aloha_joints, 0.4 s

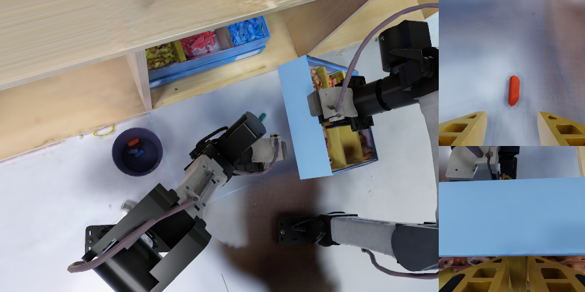R joints 0 92 89 -91 -22 -100, 263 -165 214, -6 39 -92, 99 17 0, 12. L joints -46 95 38 6 27 28, 200 -84 41, 6 -71 -70, -100 -10 1, 40. Camera 129 157 794, 11 -18 -98, -2 -98 18
[-0.811, 1.666, 0.657, 0.108, 0.470, 0.494, 0.42, -0.003, 1.612, 1.561, -1.589, -0.392, -1.749, 0.13]

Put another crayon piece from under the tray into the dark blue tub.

[-0.841, 1.749, 0.674, 0.180, 0.456, 0.471, 0.43, -0.003, 1.612, 1.561, -1.589, -0.392, -1.748, 0.00]
